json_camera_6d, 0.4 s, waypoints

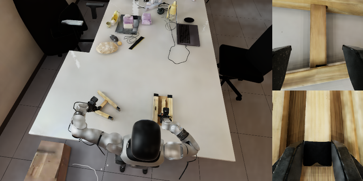R 193 167 1077, 6 -22 97, 99 11 -4, 26. L -270 104 1076, 33 -4 94, 83 48 -27, 51. Camera 1057, 3 -52 -86
{"right": {"position": [0.193, 0.167, 1.077], "rotation": [0.099, -0.970, -0.221, 0.993, 0.109, -0.037], "gripper": 0.026}, "left": {"position": [-0.270, 0.104, 1.076], "rotation": [0.447, -0.874, -0.192, 0.831, 0.485, -0.272], "gripper": 0.051}}

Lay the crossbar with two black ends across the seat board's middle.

{"right": {"position": [0.190, 0.177, 1.089], "rotation": [0.098, -0.971, -0.218, 0.994, 0.106, -0.028], "gripper": 0.000}, "left": {"position": [-0.270, 0.105, 1.076], "rotation": [0.447, -0.874, -0.190, 0.832, 0.484, -0.272], "gripper": 0.052}}
